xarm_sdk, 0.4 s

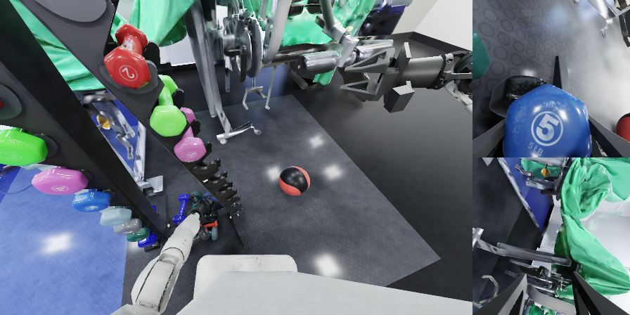R 539 -230 974, 42 85 -31, 6 32 95, 46. L 530 255 129, 81 -27 -52, 24 -65 72, 69. Base. Camera 159 58 1168, 57 -1 -82, 0 -100 0
right.set_servo_cartesian([539.2, -229.7, 973.8, 108.1, 4.9, 155.1])
right.set_gripper_position(432)
left.set_servo_cartesian([530.3, 255.4, 129.3, 125.5, -27.4, 53.6])
left.set_gripper_position(655)
base.move(0.0, 0.0, 0.0)

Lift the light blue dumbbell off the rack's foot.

right.set_servo_cartesian([539.0, -229.9, 974.0, 108.1, 4.9, 155.1])
right.set_gripper_position(442)
left.set_servo_cartesian([511.5, 240.5, 137.6, 130.6, -34.6, 53.2])
left.set_gripper_position(266)
base.move(-0.1, 0.1, 0.0)
